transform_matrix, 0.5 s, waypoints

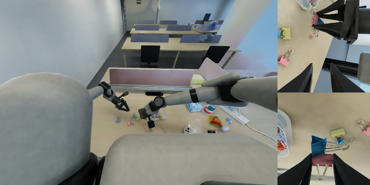R 403 20 94, 28 16 -95, -37 93 5, 32. L 410 141 154, -40 -77 -49, -41 -33 85, 27. Base. Camera 63 60 689, 71 0 -71, 0 -100 0
right matrix: -0.887 -0.365 0.282 0.403 -0.330 0.929 0.165 0.020 -0.323 0.053 -0.945 0.094; gripper: 0.032
left matrix: 0.819 -0.409 -0.402 0.410 -0.544 -0.332 -0.771 0.141 0.181 0.850 -0.494 0.154; gripper: 0.027
base: 0.000 0.000 0.000

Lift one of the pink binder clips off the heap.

right matrix: -0.784 -0.542 0.302 0.404 -0.492 0.840 0.229 0.011 -0.378 0.031 -0.925 0.107; gripper: 0.027
left matrix: 0.809 -0.376 -0.451 0.440 -0.576 -0.356 -0.736 0.097 0.116 0.856 -0.505 0.151
base: 0.000 0.000 -0.001
